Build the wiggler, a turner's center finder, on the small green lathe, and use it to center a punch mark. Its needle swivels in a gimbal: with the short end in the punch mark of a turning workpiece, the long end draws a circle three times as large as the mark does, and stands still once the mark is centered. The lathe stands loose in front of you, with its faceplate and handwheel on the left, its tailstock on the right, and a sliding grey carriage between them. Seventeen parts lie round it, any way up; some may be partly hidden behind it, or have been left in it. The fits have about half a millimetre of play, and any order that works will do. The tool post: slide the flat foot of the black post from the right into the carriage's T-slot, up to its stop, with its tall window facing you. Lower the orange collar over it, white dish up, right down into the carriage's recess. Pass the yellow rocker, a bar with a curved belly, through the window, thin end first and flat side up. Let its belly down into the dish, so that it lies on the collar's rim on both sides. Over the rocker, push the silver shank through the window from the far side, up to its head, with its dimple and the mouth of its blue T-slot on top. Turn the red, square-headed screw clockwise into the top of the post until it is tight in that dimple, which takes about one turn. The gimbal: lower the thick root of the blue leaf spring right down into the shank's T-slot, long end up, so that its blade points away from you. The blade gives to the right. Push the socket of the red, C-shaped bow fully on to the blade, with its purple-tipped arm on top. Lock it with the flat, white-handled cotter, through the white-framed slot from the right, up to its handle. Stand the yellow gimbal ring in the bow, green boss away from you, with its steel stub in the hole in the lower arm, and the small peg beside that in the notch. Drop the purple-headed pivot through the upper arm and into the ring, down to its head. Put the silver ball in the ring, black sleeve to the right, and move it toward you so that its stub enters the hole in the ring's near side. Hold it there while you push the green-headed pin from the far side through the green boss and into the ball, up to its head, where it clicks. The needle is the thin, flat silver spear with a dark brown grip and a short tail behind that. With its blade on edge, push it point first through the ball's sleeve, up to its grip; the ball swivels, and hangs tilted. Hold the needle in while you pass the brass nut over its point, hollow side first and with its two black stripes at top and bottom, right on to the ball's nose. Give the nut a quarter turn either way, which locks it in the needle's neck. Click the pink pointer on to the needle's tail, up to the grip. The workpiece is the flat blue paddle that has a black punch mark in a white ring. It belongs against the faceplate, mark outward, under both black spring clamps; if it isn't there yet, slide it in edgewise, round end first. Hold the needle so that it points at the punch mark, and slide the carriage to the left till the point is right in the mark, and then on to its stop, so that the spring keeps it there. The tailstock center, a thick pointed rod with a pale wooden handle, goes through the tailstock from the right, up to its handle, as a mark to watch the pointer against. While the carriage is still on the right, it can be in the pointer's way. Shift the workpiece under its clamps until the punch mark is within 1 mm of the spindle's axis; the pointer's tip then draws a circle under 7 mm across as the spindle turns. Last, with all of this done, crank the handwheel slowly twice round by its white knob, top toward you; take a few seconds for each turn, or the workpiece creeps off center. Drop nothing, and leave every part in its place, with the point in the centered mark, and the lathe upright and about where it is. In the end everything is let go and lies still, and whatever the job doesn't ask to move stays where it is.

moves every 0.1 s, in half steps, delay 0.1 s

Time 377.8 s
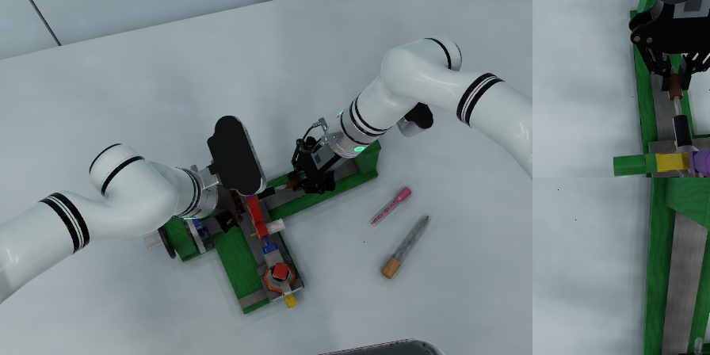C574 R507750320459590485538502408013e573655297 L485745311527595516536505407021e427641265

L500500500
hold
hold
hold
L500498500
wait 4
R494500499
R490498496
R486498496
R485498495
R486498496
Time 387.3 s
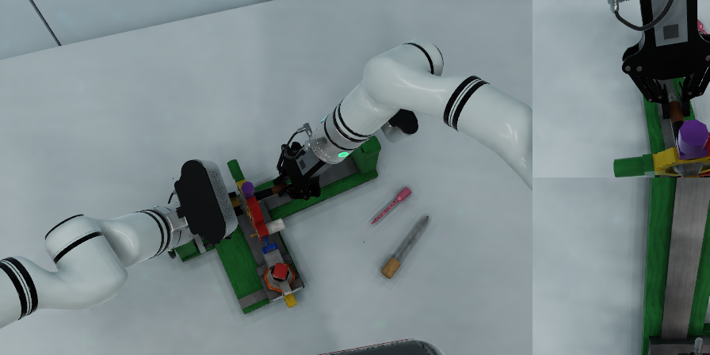C574 R502748318459590484538501408013e571655297 L484744310542583537534524409021e415645252

L504502499532508513490
L507504497531506511490
L505504497531506511490e519582406
L505502497533506511490e529578397
L505500495531504509490
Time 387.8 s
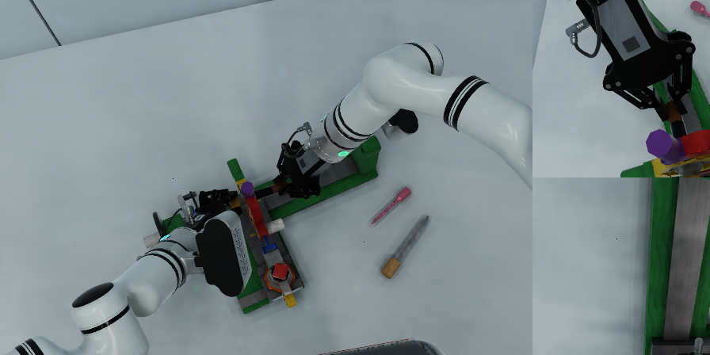C574 R502749318459590485538502407013e571655297 L484744311534572560520557420021e418666228

L505500495531506511490
L507502495529502509490
L507502495514496500490
L507502495503496496490
L504500499
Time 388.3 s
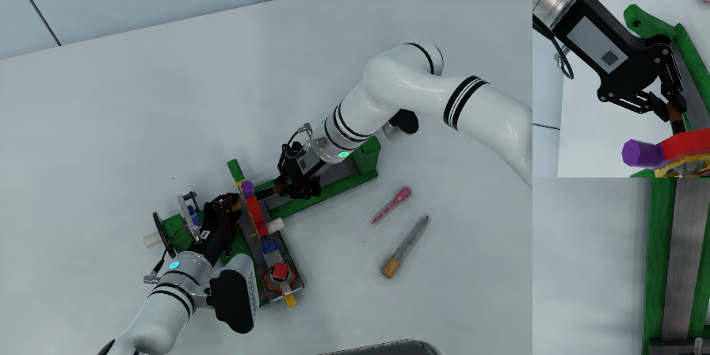C574 R502749318459590484538501408013e571655297 L485744311531562572513572432021e431679206

L504500499
L504500499
L504500499
L504500499
hold
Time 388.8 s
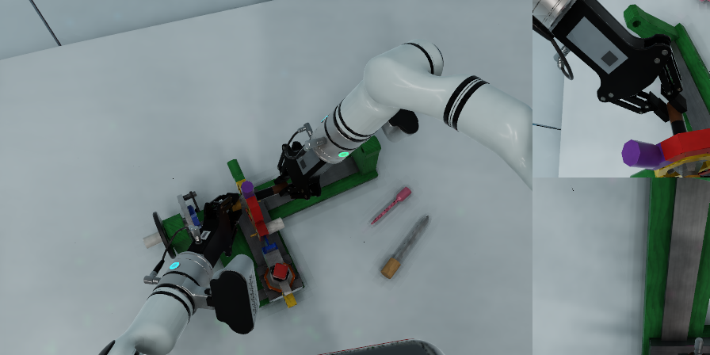C574 R502749318459590484538501408013e571655297 L485744311531562572513573432021e431679206

R500500502500498502514
R500500500500500502511
R498500498500502500507
R504502501
R508502503
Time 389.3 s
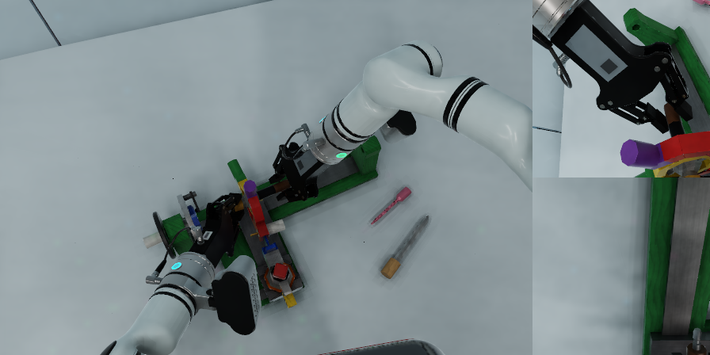C574 R501748317458589484538502408022e571655297 L486744311532562572513573432021e432679206

R506500503
hold
hold
R512476502
R523452506
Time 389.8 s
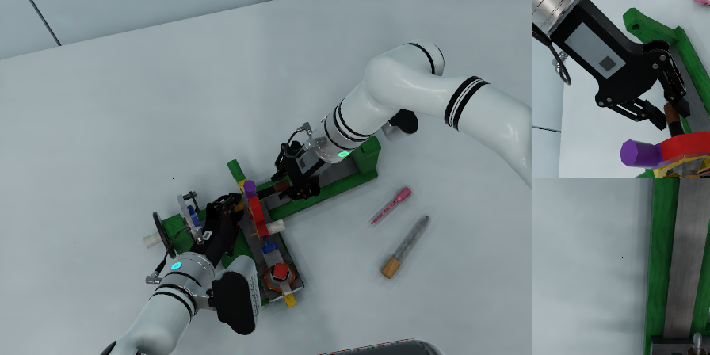C574 R502747317458589484538502408022e574654298 L485744311532562572512573432021e432679206

R549462508505492493500
R568480503510488485500
R565492498510488485500
R565498498510486485500
R572504495513486484500
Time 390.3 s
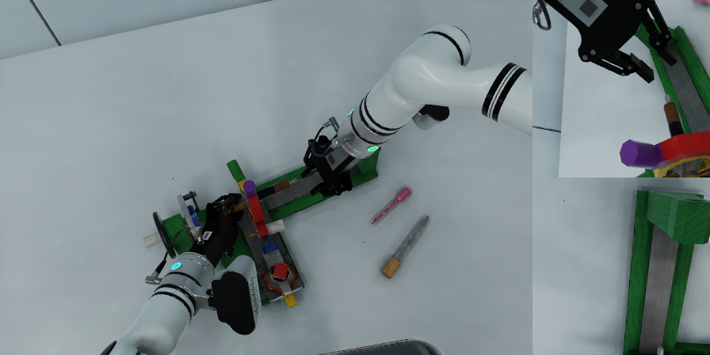C574 R516742317469594487547504412022e583648299 L485744311532562572512573432021e432679206

R572506493513486482500
R572512495513484482500
R570516495513484484500
R566516494510486485500
R541510496508492491500
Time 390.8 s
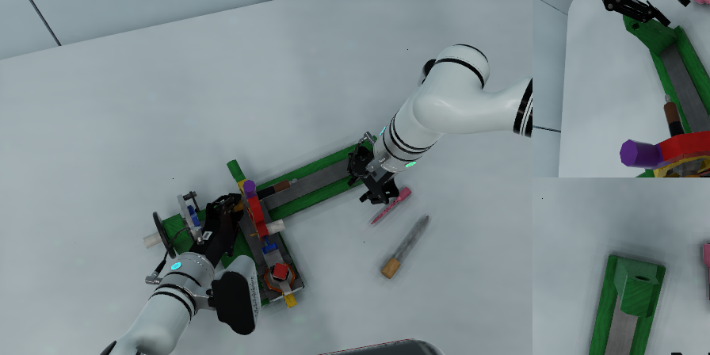C574 R533745315484599494558504419022e590645299 L485744311532562572512573432021e431679206

R531508499505494493500
R531510497505492493500
R531510497505494493500
R525508498505494495500
R518508499505494495500
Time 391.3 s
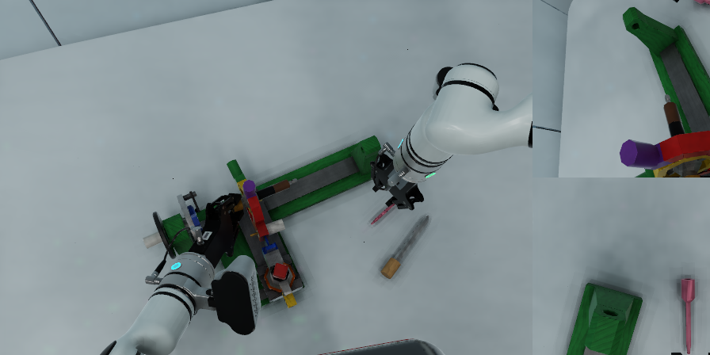C574 R543748314492600498564504423022e593644298 L485744311532562572512573432021e431679206

R516506499503496496500
R512504498502498498500
R512504500503498496500
R512506498503496496500
R511504498
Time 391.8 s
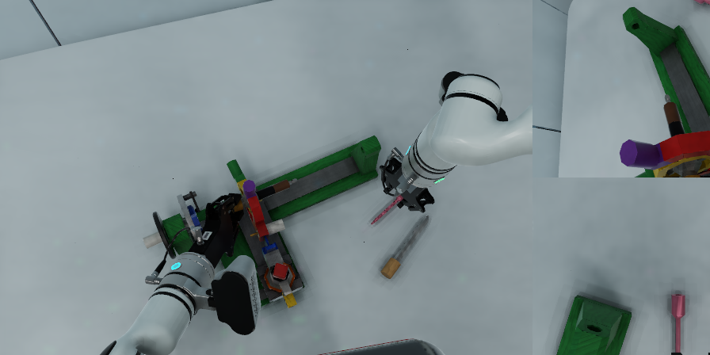C574 R546749314496600501566503425022e595644297 L485744311532562572512573432021e431679206

R507502497502498498500
hold
hold
hold
hold
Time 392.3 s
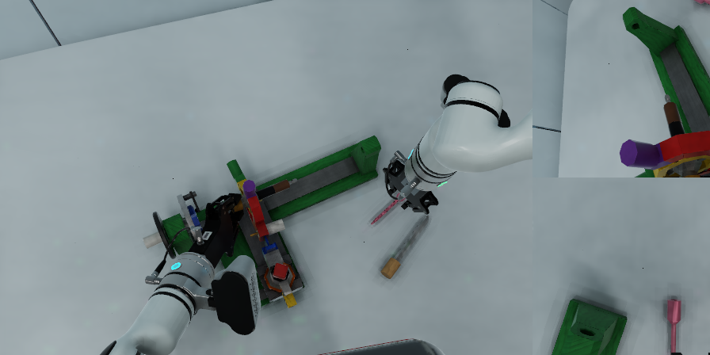C574 R548749314497600502567503426022e595645297 L485744311532562572512573432021e431679206

R507524509
R515546519
R513536508
R505530505
R505534509
R509536508
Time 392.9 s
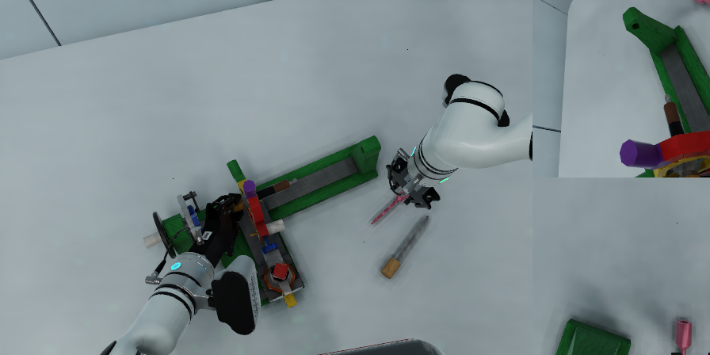C574 R551758318497600502567504426022e594648296 L485744311532562572512573432021e431679206

R502522500
R498518498
R498520500
R500520498
R498514498
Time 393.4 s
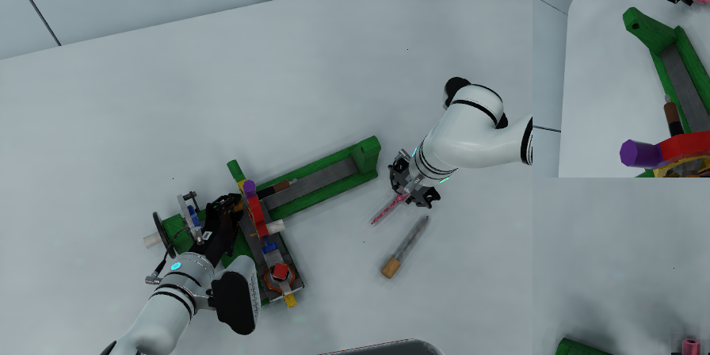C574 R552763319497600502567504426022e592651295 L485744311532562572512573432021e431679206

R496514497
R496516497
R497518495
R497514495
R496508497
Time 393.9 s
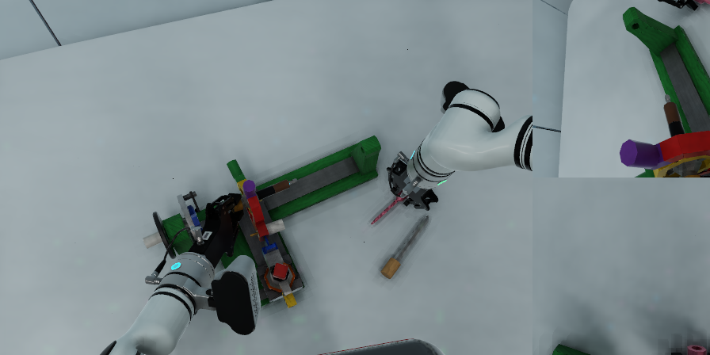C574 R552766319497600502567504426022e591653294 L485744311532562572512573432021e431679206

R496502497
R498502498500500502478
R498502498500500502478
R500500500500500500488
R498500500500500500488
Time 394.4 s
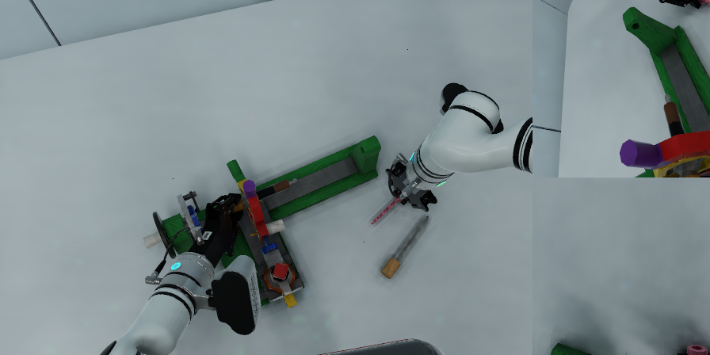C574 R552767319496600502567504426013e591653294 L485744311532562572512573432021e431679206

R498500500500500500488
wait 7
R500472500500498500490
R498444500500494500490
R493448507504480501490
R490464511504468501490
R487478506504464501490
R485482508504464503490
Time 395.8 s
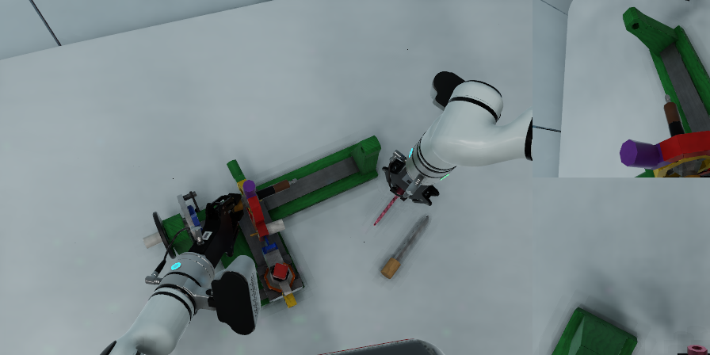C574 R549758318496600502579505439013e593648296 L485744311532562572512573432021e431679206

R483484505502464502490
R483482507502466502490
R483484507504464501490
R485484506504464501490
R483484505502464502490
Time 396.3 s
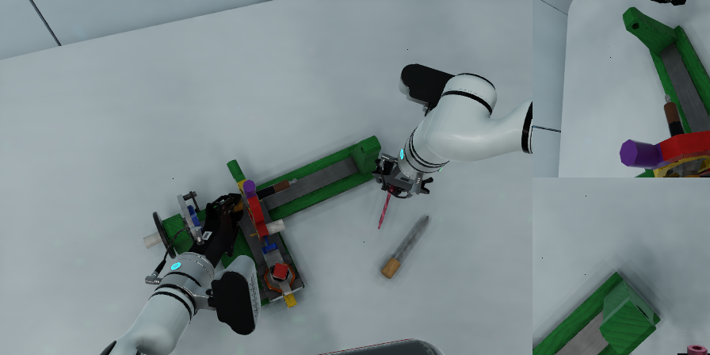C574 R545754319494600502595507470013e591645298 L485744311532562572512573432021e431679206

R483484507502464502490
R485484508504466503490
R485484508504466501490
R483484505504464501490
R481484505504464503490
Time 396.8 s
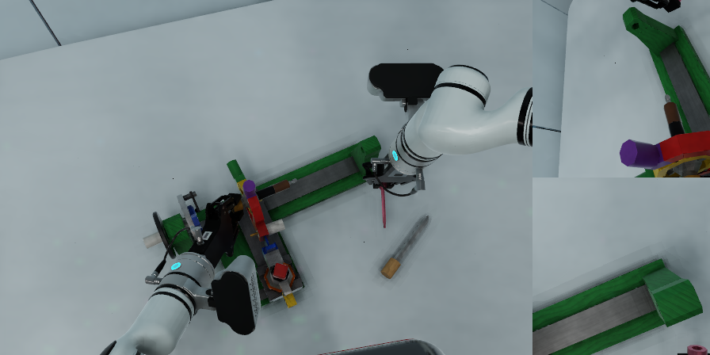C574 R540750320491600502599508507013e589642300 L485744311532562572512573432021e431679206

R483486503502464502490
R483486505504464503490
R481486507504466501490
R481488505504466501490
R479488505504464503490
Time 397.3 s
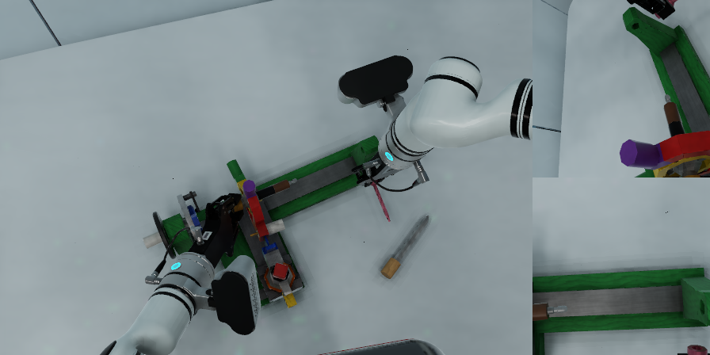C574 R536747321490599501592509537013e587640301 L485744311532562572512573432021e431679206

R480490501504464503490
R479488505504466503490
R477490502504464503490
R477490502504464503490
R475490502504464503490
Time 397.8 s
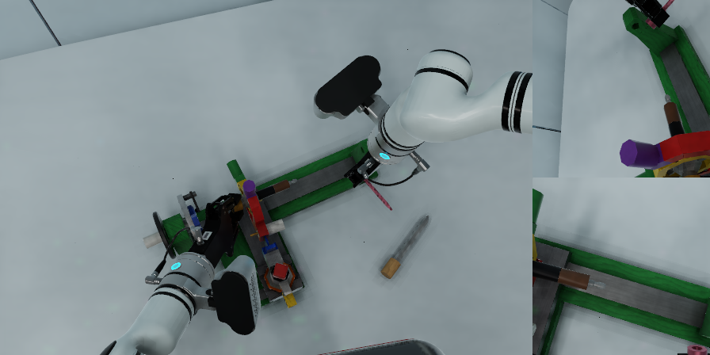C574 R532745322488599501574508567013e585639302 L485744311532562572512573432021e431679206

R477490504506466503490
R477492502506466503490
R475492502504464503490
R475492502504464503490
R475492502506466503490
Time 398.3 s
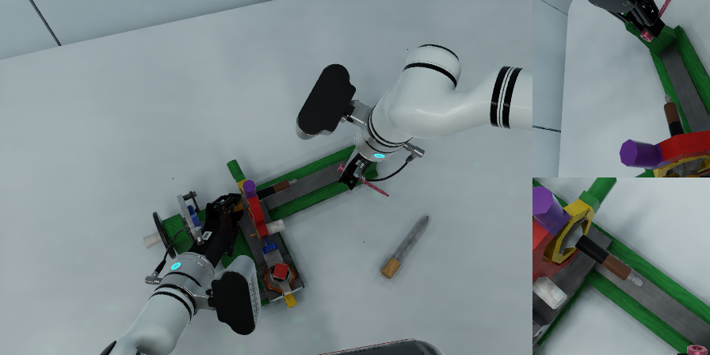C574 R526743322486599501544506590013e582638303 L485744311532562572512573432021e431679206

R475492502506466503490
R473494502505464505490
R473494502505464505490
R475494502506466503490
R473492504506466503490
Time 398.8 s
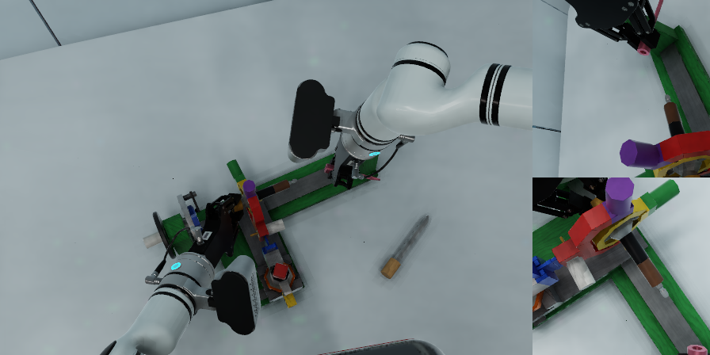C574 R521741323484599501511501599013e579637304 L485744311532562572512573432021e431679206

R473492504503464505490
R473492502503466505490
R476494500506466503490
R476494500506464503490
R477500502506466503490
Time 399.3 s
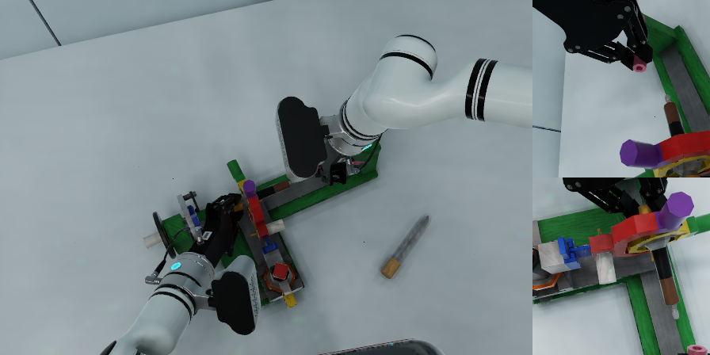C574 R516740323482598500480497598013e576638304 L485744311532562572512573432021e431679206

R479506503506466503490
R490524500502478502490
R498534502500492502490
R506536501500496502490
R504532499
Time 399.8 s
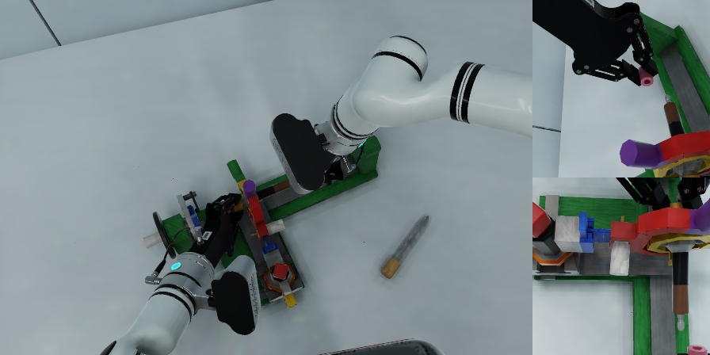C574 R513745324481598499460493591013e573641303 L485744311532562572512573432021e431679206

R504526501500498500490
R502520500
R502516500500498500490
R496510497
R489506494
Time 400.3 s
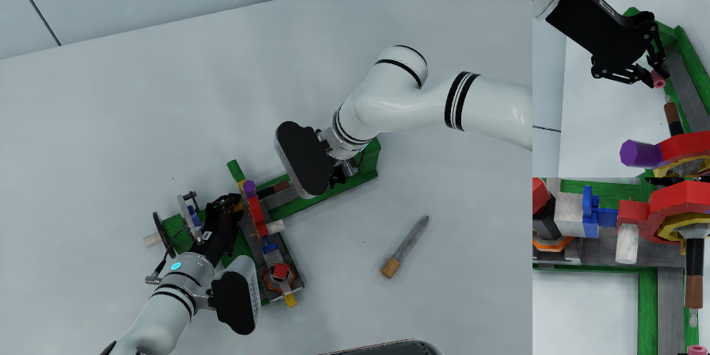C574 R514750324481598498458494590013e572645302 L485744311532562572512573432021e431679206

R485504494
R486502496
R492500499
R496500499
hold
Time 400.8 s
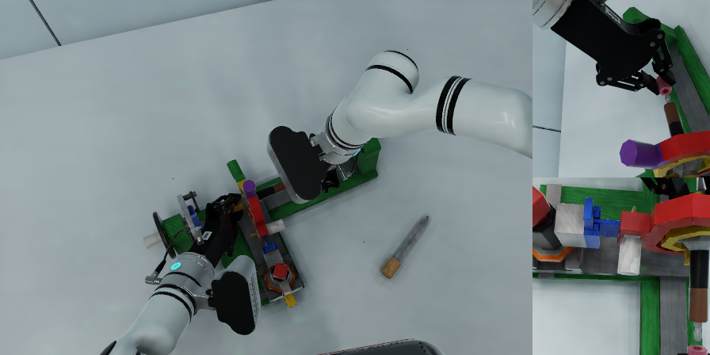C574 R512751323481598498458494591013e570645302 L485744311532562572512573432021e431679206

hold
hold
R494500499502498498490
R492500497503498494490
R492498497
R496498497
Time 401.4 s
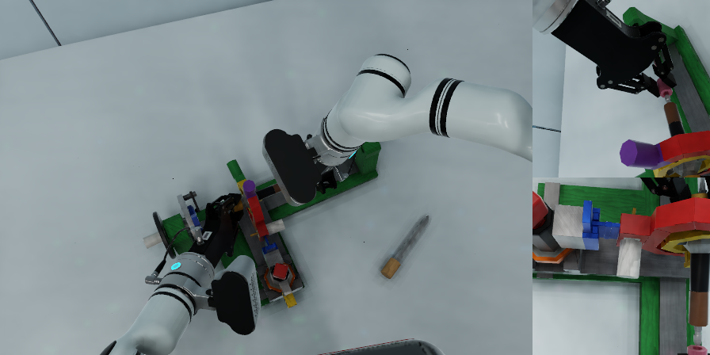C574 R511751323483599499457493590013e569645302 L485744311532562572512573432021e431679206

hold
hold
R500500500
R498500500
R496500497
R494500497
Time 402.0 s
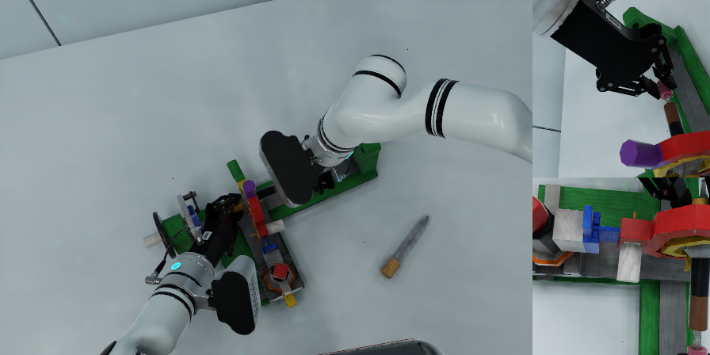C574 R511751323483599499457493590013e568645302 L485744311532562572512573432021e431679206

R494500497
R496498497
R494498497
R491498494
R487498494
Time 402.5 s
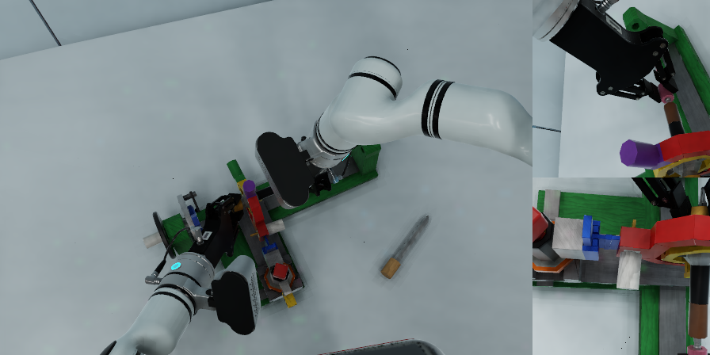C574 R509750322484599500457493590013e567645302 L485744311532562572512573432021e431679206

R487498494
R487496494
R487496494
R489498494
R493500495
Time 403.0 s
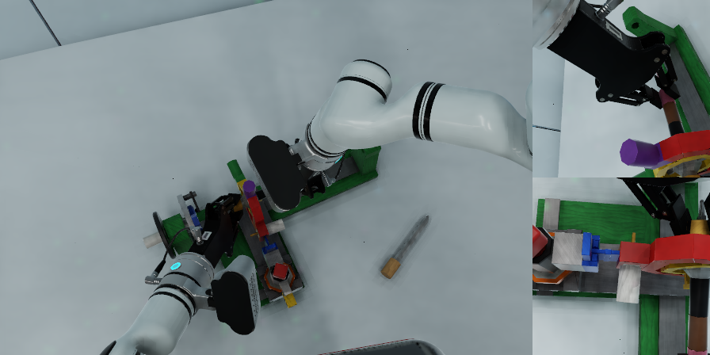C574 R507750321484599500457493590013e565644302 L485744311531562572512573432021e431679206

R492500497
R492498497
R492498497
R492498497
R492498497
R494498497
R494498497 L502498500500500498516
R494498497 L502498500500500498516
R494500497 L500500500500500500513
hold
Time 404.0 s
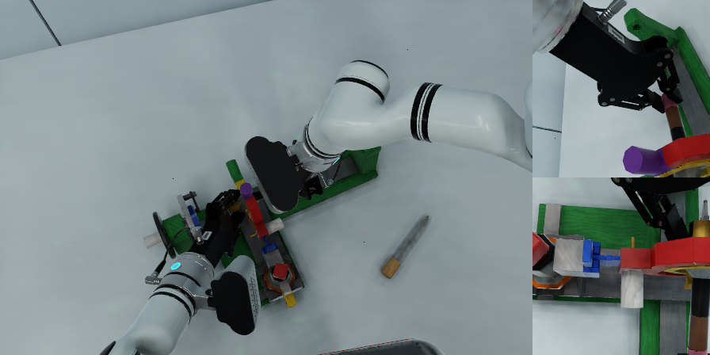C574 R506750320484599499457494590013e564644302 L485744311532562572513573432035e431679205

hold
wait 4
L491482480
L484464461498500498500
L482474461487490490500
L487486470478482484500e517502472
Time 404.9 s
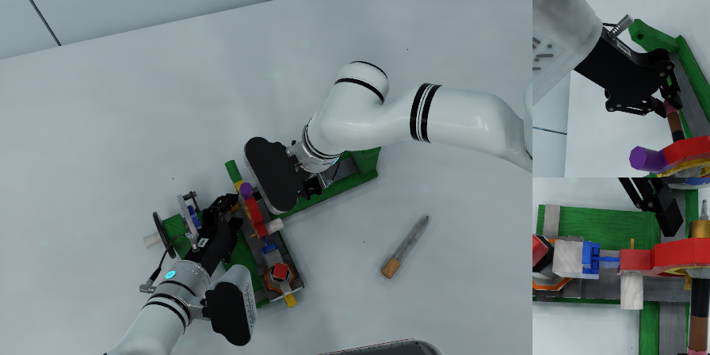C574 R506750320483599499457493590013e564645302 L484739306532563571517570431035e430678202

L499486482475480480500e533514485
L508490485474478476500
L510490489475480478495
L509490491475482478495
L511488494477482478494
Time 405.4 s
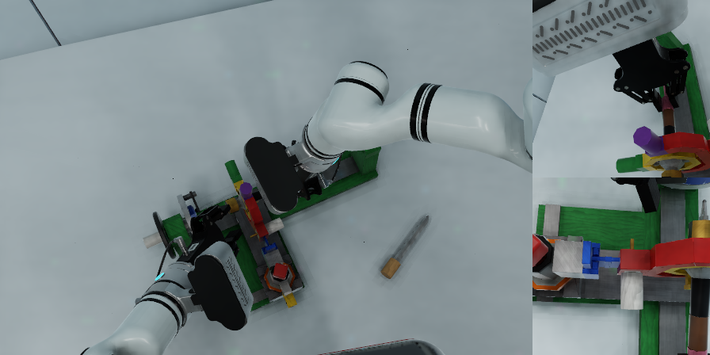C574 R506750320483599499457493590013e564645302 L484736302532571563540550423033e433679201

L511488494477482478500
L511488492475480478500
L511488492475480480500
L513488492477482478500e489498533
L511488492477482478500e479494533
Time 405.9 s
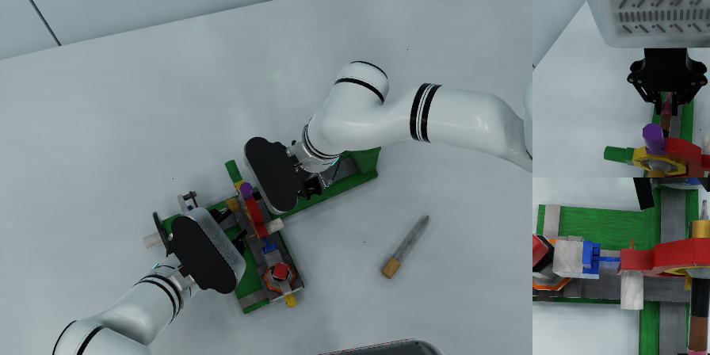C574 R506750320484599499457493590013e564645302 L487732300538577552564519426029e435681209

L501490492477484482500
L506490491477482482500
L508492491475480480500
L512492490475482480500e487492530
L511492492475480482500e481490531
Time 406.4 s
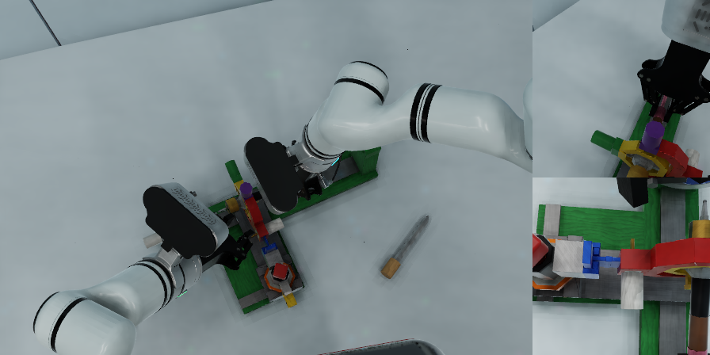C574 R506750320484599499457493590013e564645302 L487730298543580543577493437029e433680215

L504494490476482484500
L504494490476480484500
L506496491474478486500
L511494492474480486500e489490529
L512494490474480484500e485488528
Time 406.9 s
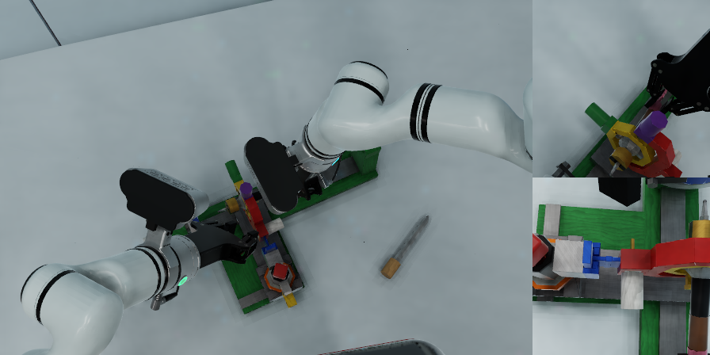C574 R506750320484599499457493590013e564645302 L489728296547581533585468458029e432679222

L504498490474480488500
L504498490474478488500
L509498491474480488500
L510500489472480487500e492490527
L511498492471478489500e490486527
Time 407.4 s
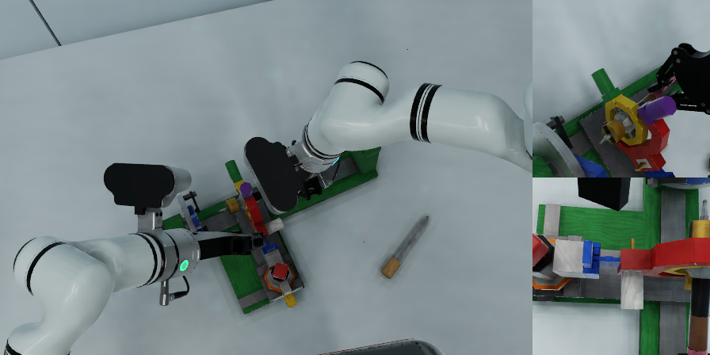C574 R506750320484599499457493590013e564645302 L491727294552582523585450486029e431678228

L503500492473478492500
L506502491473480492500
L508502491471480491500
L511502492471480493500e496488528
L509502491471480493500e494486525
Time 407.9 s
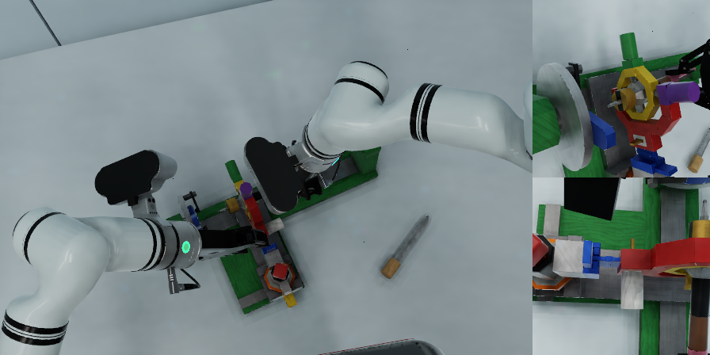C574 R506750320484599499457493590013e564645302 L493728292555583513580444519029e431676234

L503504492470480495500
L504506490470478495500
L510504489470480495500
L510506489468480495500e500486526
L509504491470480495500e498484526
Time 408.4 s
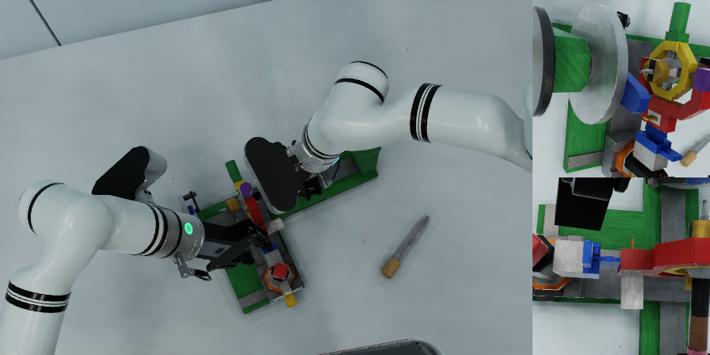C574 R506750320484599499457493590013e564645302 L495729289558581499569451553029e432673241

L503506494470480497500
L505506493470480497500
L509506491470480497500
L512506490468482495500
L510504489468480495500e500486522
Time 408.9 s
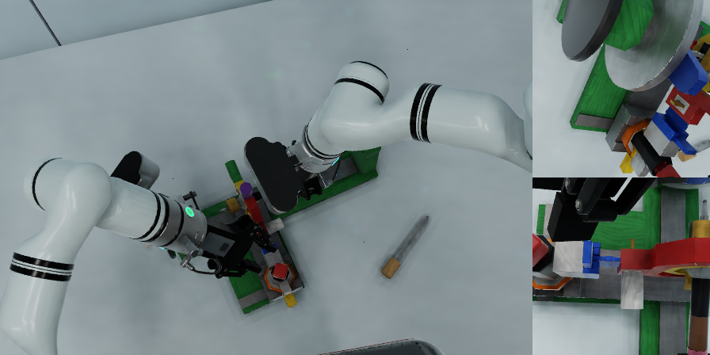C574 R506750320484599499457493590013e564645302 L496731288561578489556468576029e433671246

L509504491468480495500e499486520
L505506495470480497500
L507506495470480497500
L510504489470480495500
L516510488476484496500
